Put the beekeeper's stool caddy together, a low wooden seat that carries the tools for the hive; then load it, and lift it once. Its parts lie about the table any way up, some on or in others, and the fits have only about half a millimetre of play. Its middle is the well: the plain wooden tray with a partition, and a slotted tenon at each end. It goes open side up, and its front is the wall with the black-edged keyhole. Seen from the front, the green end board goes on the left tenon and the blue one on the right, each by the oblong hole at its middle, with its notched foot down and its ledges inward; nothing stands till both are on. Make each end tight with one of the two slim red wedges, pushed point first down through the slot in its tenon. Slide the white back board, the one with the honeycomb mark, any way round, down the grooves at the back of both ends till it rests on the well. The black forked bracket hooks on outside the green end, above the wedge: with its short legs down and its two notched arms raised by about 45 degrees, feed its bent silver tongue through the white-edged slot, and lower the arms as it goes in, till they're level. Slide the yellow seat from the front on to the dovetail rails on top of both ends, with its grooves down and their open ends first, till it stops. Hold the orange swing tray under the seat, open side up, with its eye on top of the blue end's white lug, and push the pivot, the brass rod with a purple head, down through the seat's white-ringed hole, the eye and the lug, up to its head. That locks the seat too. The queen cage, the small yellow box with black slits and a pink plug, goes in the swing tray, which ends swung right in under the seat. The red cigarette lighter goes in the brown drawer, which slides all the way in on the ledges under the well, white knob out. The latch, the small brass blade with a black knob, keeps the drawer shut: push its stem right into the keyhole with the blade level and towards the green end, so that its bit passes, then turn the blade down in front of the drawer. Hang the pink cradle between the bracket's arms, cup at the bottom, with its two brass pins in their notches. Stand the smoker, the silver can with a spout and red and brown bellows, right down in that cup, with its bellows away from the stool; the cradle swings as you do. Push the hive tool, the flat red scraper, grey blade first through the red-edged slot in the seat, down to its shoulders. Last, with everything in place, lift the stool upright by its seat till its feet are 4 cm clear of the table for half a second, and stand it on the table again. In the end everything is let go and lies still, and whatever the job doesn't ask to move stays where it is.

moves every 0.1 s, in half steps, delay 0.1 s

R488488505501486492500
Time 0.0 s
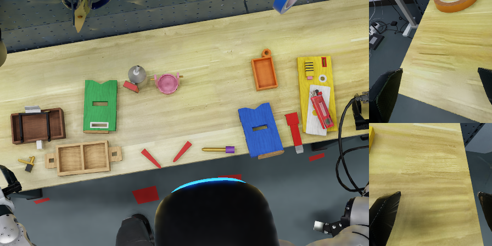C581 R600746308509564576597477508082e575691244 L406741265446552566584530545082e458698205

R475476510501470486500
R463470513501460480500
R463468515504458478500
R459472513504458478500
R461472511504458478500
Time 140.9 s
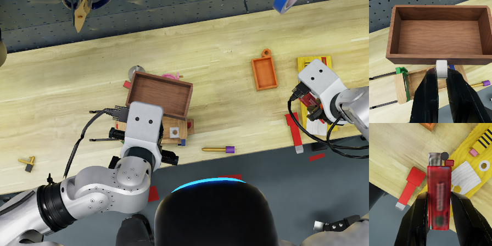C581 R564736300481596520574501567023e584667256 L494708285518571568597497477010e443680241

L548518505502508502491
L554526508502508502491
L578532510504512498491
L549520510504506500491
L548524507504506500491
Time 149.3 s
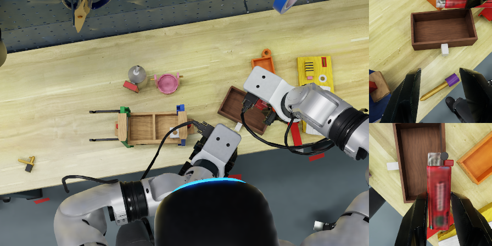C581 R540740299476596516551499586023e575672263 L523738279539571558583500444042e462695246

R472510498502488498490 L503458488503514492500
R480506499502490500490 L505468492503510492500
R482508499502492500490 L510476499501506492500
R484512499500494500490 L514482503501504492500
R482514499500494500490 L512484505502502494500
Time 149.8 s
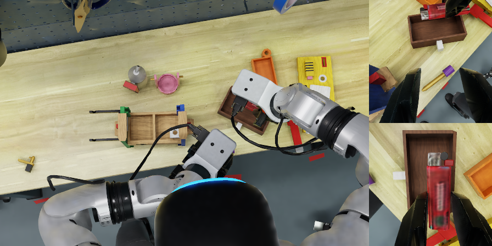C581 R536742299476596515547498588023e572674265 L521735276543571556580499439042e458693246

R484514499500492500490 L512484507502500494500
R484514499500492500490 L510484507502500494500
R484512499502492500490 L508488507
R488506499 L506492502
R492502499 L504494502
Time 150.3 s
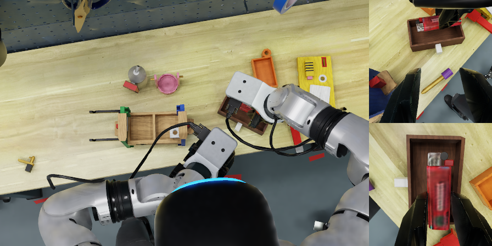C581 R534745299475596514544498590023e570676265 L522733277544570556579499439042e458692247

R494502498 L504496500
R494502498
R494502498
R494502498
R496502498
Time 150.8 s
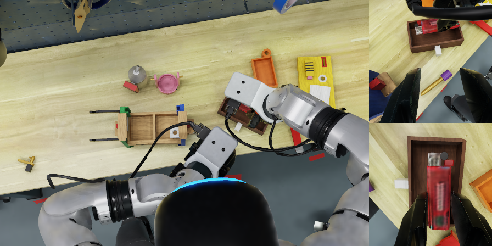C581 R534745299475596515543498590023e569676265 L523733277545570556579498439042e458692247

hold
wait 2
R496506500498506498490
R494510498498510496490
R496514500498514494490
R500514500498512496490
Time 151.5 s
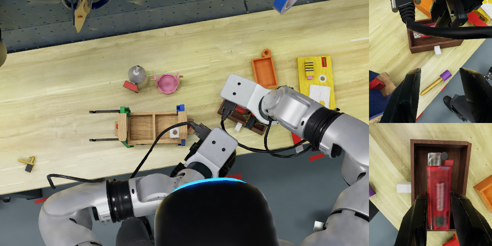C581 R533746299477596515544497590023e568677266 L523733277545570556579498439042e458692247

R500518498498508498490
R504518498
R502514500
R502514500
R502518498
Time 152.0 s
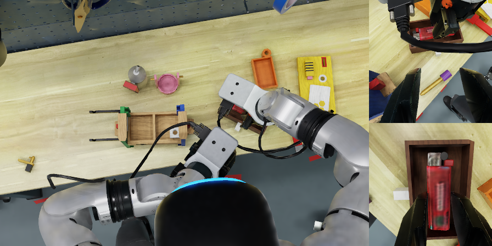C581 R532749299479596516548496587023e566679266 L523733277545570556579498439042e458692247

R502514496
R504508498
R504502498
R504502498
R502502496
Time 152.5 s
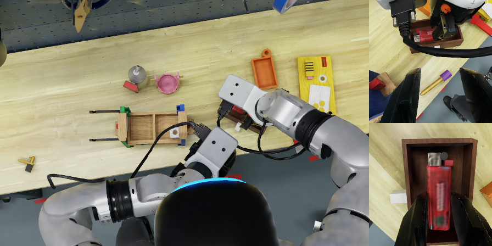C581 R532751299479596516548496587023e565680265 L523733277545570556579498439042e458692247

R502502498
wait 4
R500500500500500500514
R500500500500500500506
hold
hold
hold
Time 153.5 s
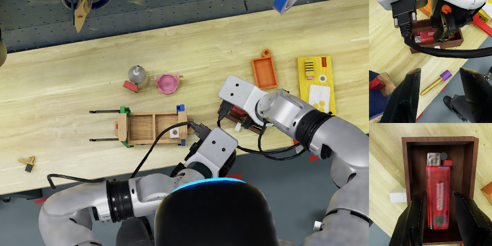C581 R533751299479597516548496587029e565680265 L523733277545570556579498439042e458692247

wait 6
R506480496
R511458493502502502500
R519446489509514511500
R517446489517522521500
R519452491520528526500
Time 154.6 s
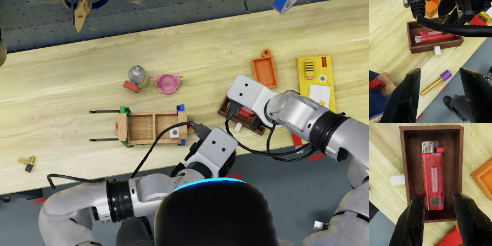C581 R537746298479596519552494585028e572677263 L523733277545570556579498439042e458692247

R512450501524528530500
R510452505526528530500
R514452507528528530500
R513452509528530530500 L515504515500490500500
R517452509528530528500 L528508528500478500500
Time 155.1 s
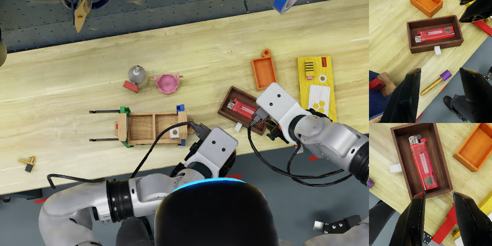C581 R544738295469587539570493571028e584674251 L523733277545570556580498439042e459693247

R517452509526530528500 L530536532500476500500
R517456509524526526500 L514558529500478502500
R513462511521520520500 L502560522502484504500
R513466509519518517500 L503552514502490504500
R516470505517518515500 L503546510502494502500
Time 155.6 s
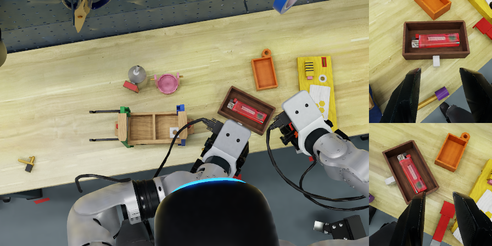C581 R549731295465573558583495556028e589671242 L529741282537570562587497451042e469697246

R516474503515518515500 L504540506
R512476507513514513500 L502534504502498502500
R510484505507510509500 L502522500
R512486503508510507500 L502512498
R514486501507512509500 L500506496
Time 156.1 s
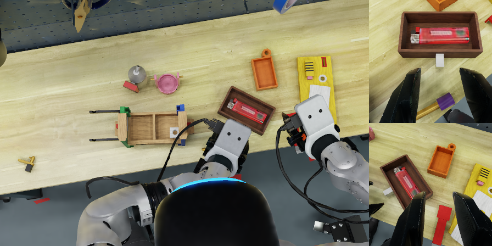C581 R551727295465565568588498548028e591670238 L530747284534570563589498454042e473699245

R514484499509512509500 L502504496
R516482501509512509500 L502504496
R516482501509514509500 L502504496
R512486501507510509500 L502502496
R508490501504506504500
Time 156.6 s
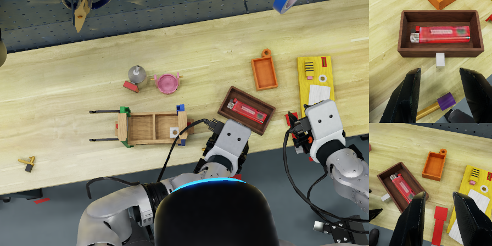C581 R554724295467559574591500541028e592669235 L530748284534570563589499454042e473699245

R504496500
R504500498
R504500498
hold
R504500498
hold
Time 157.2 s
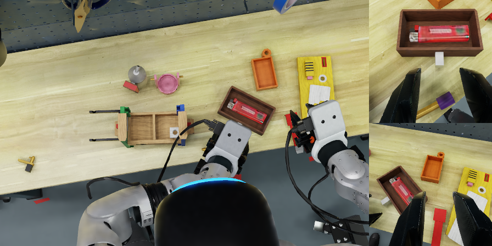C581 R555723295467557575592501539028e592669235 L530748284534570563589499454042e473699245

hold
hold
L502504504500500500494
L504508506500500500494
L503512510
L503512514
